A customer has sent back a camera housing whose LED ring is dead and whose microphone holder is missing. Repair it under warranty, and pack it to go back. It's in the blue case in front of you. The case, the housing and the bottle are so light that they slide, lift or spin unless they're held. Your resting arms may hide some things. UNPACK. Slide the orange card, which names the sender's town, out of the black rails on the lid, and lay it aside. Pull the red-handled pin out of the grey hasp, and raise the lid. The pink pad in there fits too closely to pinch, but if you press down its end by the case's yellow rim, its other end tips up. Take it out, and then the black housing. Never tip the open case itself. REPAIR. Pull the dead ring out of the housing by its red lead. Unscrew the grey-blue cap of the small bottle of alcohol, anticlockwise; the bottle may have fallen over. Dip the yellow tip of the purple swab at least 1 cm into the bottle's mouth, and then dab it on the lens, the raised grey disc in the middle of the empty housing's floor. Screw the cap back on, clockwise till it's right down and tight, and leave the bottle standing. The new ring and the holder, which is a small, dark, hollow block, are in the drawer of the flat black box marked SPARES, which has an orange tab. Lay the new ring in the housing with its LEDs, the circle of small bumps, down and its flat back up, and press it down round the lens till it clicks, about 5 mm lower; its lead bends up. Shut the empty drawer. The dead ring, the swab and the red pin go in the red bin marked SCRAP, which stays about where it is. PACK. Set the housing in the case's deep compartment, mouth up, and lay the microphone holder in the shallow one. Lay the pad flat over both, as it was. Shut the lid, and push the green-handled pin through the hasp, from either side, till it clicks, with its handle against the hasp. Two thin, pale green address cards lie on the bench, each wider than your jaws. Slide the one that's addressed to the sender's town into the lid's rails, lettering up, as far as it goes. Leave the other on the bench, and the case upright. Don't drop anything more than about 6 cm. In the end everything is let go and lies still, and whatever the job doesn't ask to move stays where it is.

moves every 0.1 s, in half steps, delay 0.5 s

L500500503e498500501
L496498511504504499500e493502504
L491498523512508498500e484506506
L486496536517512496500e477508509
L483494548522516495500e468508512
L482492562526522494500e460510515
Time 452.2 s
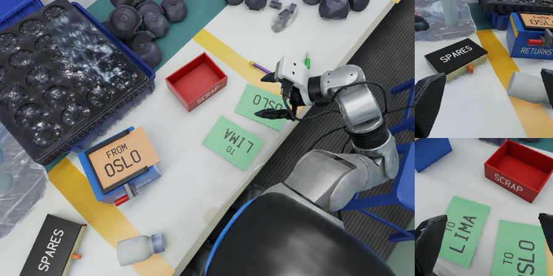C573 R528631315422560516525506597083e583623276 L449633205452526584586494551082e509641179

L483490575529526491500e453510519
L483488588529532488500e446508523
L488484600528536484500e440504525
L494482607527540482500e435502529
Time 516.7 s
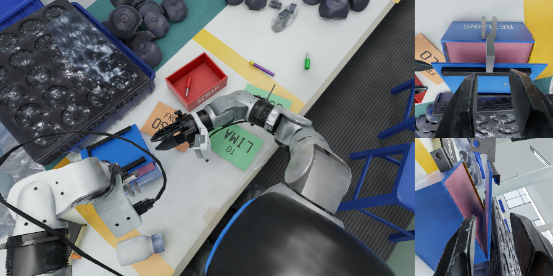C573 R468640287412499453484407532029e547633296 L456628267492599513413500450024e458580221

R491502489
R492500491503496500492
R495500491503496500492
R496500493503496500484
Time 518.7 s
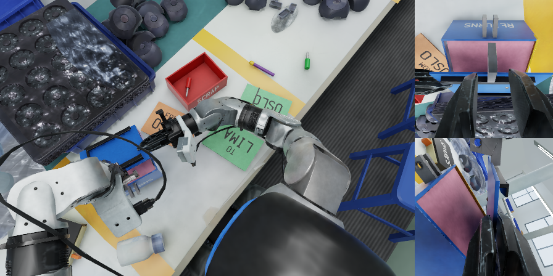C573 R462638284413501452477412541003e543634296 L456628267492599513413500450024e458580221

R491480518474502488498
R491478521469502485498
R493482516474500488498
R491482521474500488498
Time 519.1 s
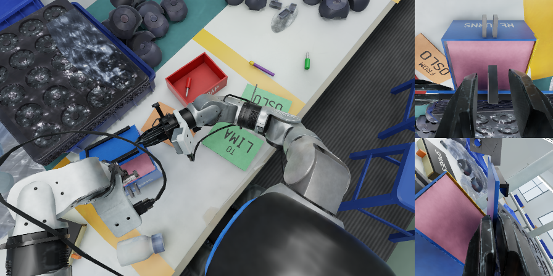C573 R461634286413501451469422554003e543632297 L456628267492599513413500450024e458580221

R488480523470502486498
R491484521476502487498
R491484523473502486498
R488482526470502483498
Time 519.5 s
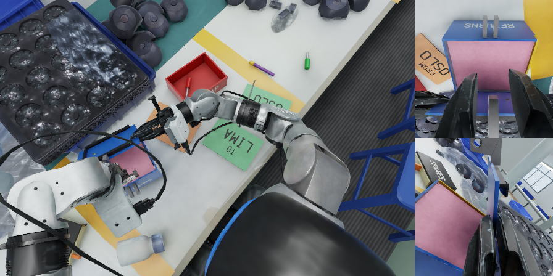C573 R459631289413501452462436567003e542631298 L456628267492599513413500450024e458580221

R491486523475502489498
R491488526474504488498
R487486532470504486498
R491488526476502487498
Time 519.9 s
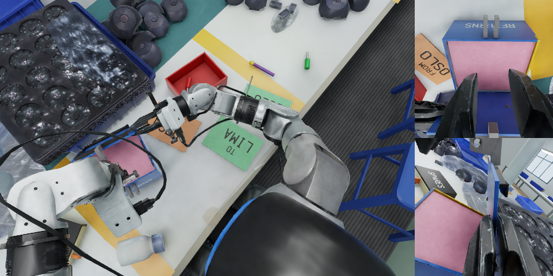C573 R458629291413501451458448575003e541630300 L456628267492599513413500450024e458580221

R491490529473502486498
R487490532470502483498
R489492528477504488498
R491494529474504488498
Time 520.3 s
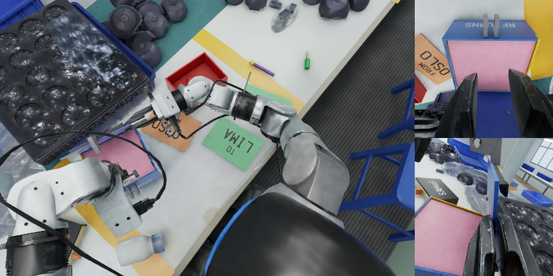C573 R456627294413501451454464581003e539628301 L456628267492599513413500450024e458580221

R489494533470502486498
R489494528474502488498
R491496529473502486498
R489496530469502485498
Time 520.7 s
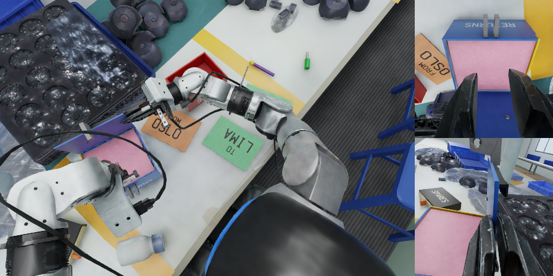C573 R454626298413502450451483585003e536626302 L456628267492599513413500450024e458580221

R491498526476502487498
R492500528474502488498
R489502528471502485498
R491500526474504488498
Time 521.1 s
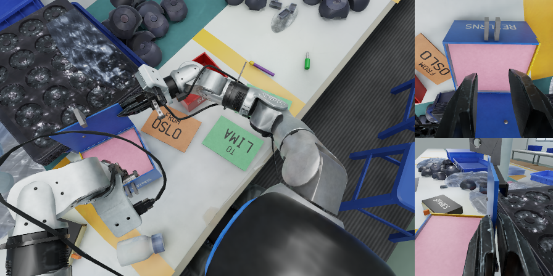C573 R452626302413501451451501587003e532624303 L456628267492599513413500450024e458580221

R493502522474502488498
R493504522474500488498
R493504522476502487498
R497502515484502493498
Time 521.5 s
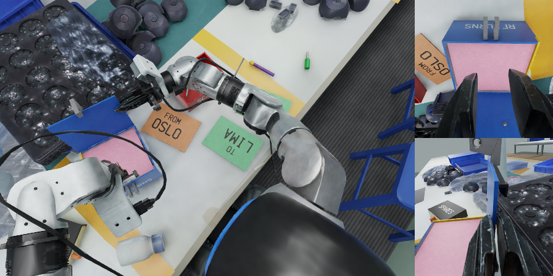C573 R449626306413502451452520585003e529622303 L456628267492599513413500450024e458580221

R499500508493500498498
R500498506497500500514
R498498504500500500514
R500498503500500500510
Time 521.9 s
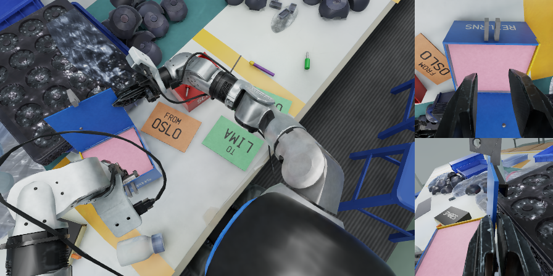C573 R448627309413501451455536582003e524619303 L456628267492599513413500450024e458580221

hold
hold
hold
hold
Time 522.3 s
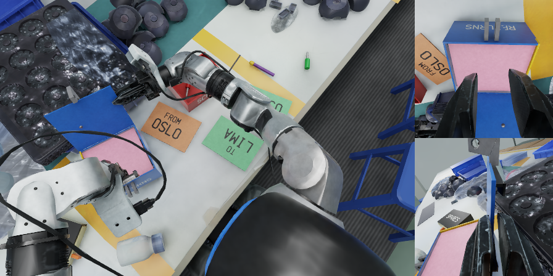C573 R448628310413501451455540580010e523618303 L456628267492599513413500450024e458580221

R507498505
R511498507
R515498508
R515502505
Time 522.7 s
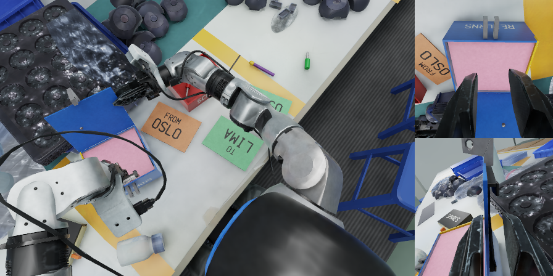C573 R447628310413501451455540580015e523618303 L456628267492599513413500450024e458580221

R515502505
R512500505
R512500505
R512502505
R511502504
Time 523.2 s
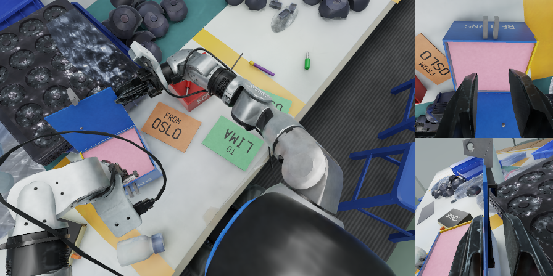C573 R449627311413501451455539581015e524618304 L456628267492599513413500450024e458580221

R510500505
R511500507
R512502505
R512502505
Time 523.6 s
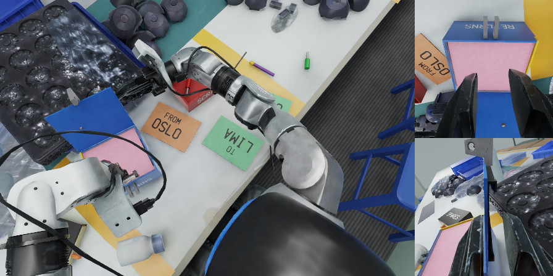C573 R451627312413501451455539581015e525618304 L456628267492599513413500450024e458580221

R512502505
R511500507
R511502507
R510502505
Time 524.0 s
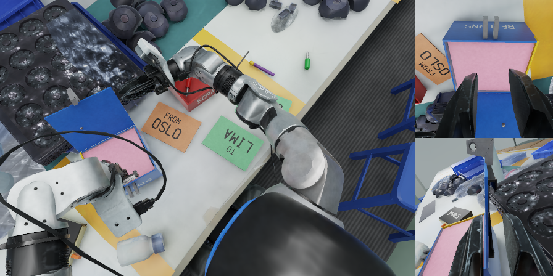C573 R453627313413501451455538581015e526618305 L456628267492599513413500450024e458580221

R507502505
R504502502
hold
hold
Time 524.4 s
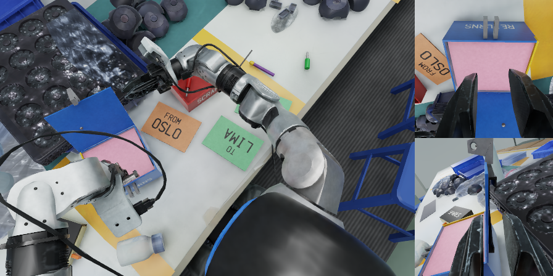C573 R454627314413501451455538580015e527618305 L456628267492599513413500450024e458580221

L500500500502498499500e500500500
L501500507502492496500e500502500
L500500513506484492500e498504501
L501500523510474487500e497506500
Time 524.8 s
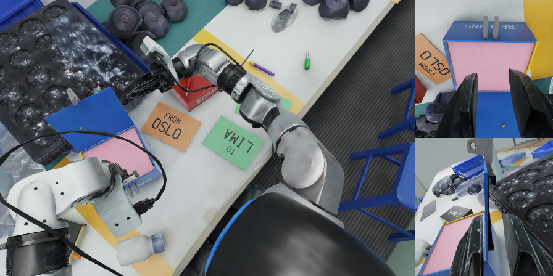C573 R455627314413501451455539581015e528618305 L456628267492599513413500450024e458580221

L501500528513464481500e496510498
L497500534515456477500e494512500
L495498538515448471500e494514500
L490496540517442470500e496514501
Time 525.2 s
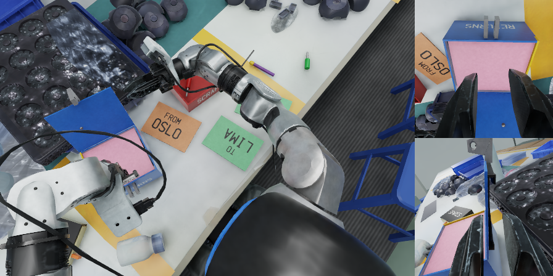C573 R455627314413500451455539580015e528618305 L457628268492599514414501449024e458580221

L484498540516436466500e494516500
L478498539514432464500e494518500
L472500535513426463500e494518500
L468502530510424463500e496518501
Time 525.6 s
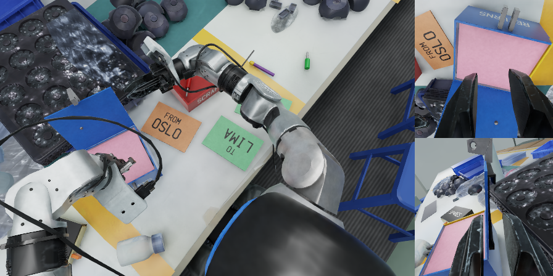C573 R455627314413500451455539580015e528618305 L456628273499598520428513432024e458582221

L464506523506424461500e496518501
L458510515503422461500e496518501
L460514508499424459500e496518501
L463518500496424459500e496518501
